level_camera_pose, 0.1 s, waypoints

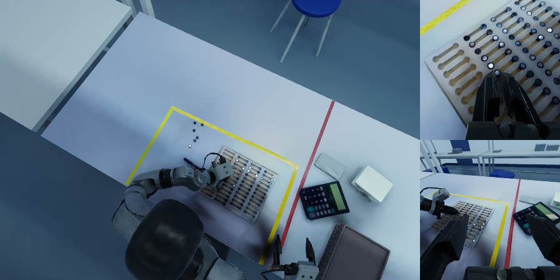R 239 767 -62, 9 25 96, 99 7 -11, 80. L 68 944 161, 66 71 25, 35 0 -94, 9. Camera 964, 0 95 30, 100 0 0
R560692235509525596599507489080 L517736290566571525535500406009

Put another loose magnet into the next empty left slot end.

L517736290565571525536500407022
